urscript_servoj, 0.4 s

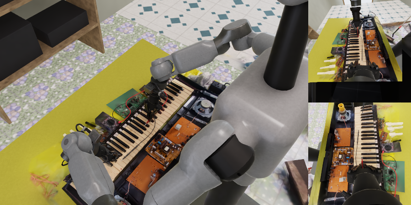R joints -1 59 -62 75 16 -31 -50, 471 -36 91, -3 27 -96, 99 12 0, 7. L joints 36 -39 9 -83 1 9 69, 428 223 154, 2 -54 -84, -100 -3 0, 45. Camera -98 551 1224, 43 -47 -77, -74 -68 0
servoj([-0.0140, 1.0318, -1.0901, 1.3055, 0.2758, -0.5437, -0.8809]) # right
rq_move(235) # right
servoj([0.6243, -0.6860, 0.1503, -1.4525, 0.0227, 0.1650, 1.2126]) # left
rq_move(128) # left

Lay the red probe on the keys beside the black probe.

servoj([-0.0841, 1.0774, -1.0546, 1.3238, 0.3064, -0.6431, -0.7855]) # right
rq_move(255) # right
rq_move(127) # left
